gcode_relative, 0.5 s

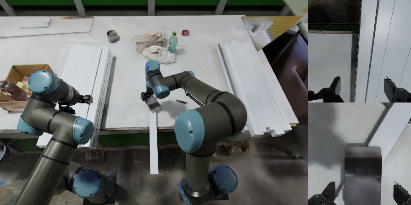R 510 7 89, 0 0 -100, -49 87 0, 87. L 339 350 342, 34 0 -94, 0 100 0, 70. Camera -103 35 1059, 52 -3 -86, -4 -100 2

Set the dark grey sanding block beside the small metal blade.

T1 G91 G1 X0.6 Y-1.0 Z-41.2 A0.0 B-0.2 C0.0 S87.6
T2 G91 G1 X0.0 Y0.0 Z0.0 A0.0 B0.0 C0.0 S69.7
